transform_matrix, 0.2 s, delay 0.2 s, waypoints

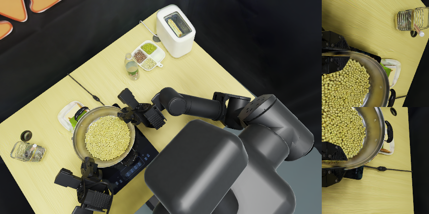R 415 12 124, 59 32 -74, 24 -95 -21, 15. L 345 263 122, 66 0 -75, 24 -94 22, 14. Camera 122 33 984, 22 -19 -96, -66 -75 0
right matrix: 0.771 0.241 0.590 0.415 0.054 -0.947 0.316 0.012 0.634 -0.212 -0.743 0.124; gripper: 0.015
left matrix: 0.706 0.244 0.665 0.345 0.327 -0.945 0.000 0.263 0.628 0.218 -0.747 0.122; gripper: 0.014

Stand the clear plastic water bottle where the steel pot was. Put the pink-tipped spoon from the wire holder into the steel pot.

right matrix: 0.772 0.246 0.585 0.412 0.060 -0.946 0.318 0.013 0.632 -0.210 -0.746 0.122; gripper: 0.045
left matrix: 0.708 0.239 0.664 0.344 0.320 -0.948 0.000 0.266 0.629 0.213 -0.747 0.121; gripper: 0.045
